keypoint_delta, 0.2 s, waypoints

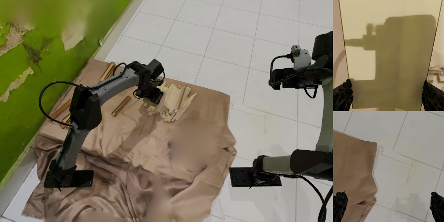R 433 559 437, 1 88 48, 100 -2 2, 94. L -68 818 527, 13 98 11, 87 -6 -48, 76. Camera 875, 1 87 49, 100 -1 0

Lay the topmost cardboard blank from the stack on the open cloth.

R500500500 L497479494497499501505500497
